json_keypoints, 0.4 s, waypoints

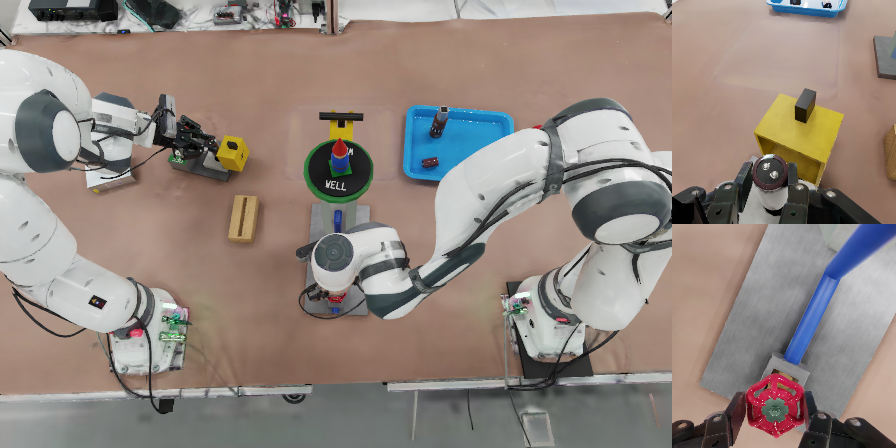R 31 23 80, 1 1 -100, 39 -92 0, 49. L 470 374 98, 14 -75 -64, -99 -17 -1, 29. Camera -194 11 1120, 37 1 -93, -3 -100 -2
{"right": {"points": [30.1, 21.7, 199.8, 18.1, 54.2, 79.9, 44.7, -8.9, 79.8]}, "left": {"points": [453.6, 464.4, 174.9, 445.7, 369.7, 97.7, 494.1, 378.0, 98.2]}}

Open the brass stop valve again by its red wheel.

{"right": {"points": [29.7, 21.8, 200.5, 18.5, 28.9, 80.3, 44.3, 16.2, 80.6]}, "left": {"points": [452.2, 461.9, 167.0, 457.7, 370.0, 89.4, 477.6, 373.3, 89.5]}}
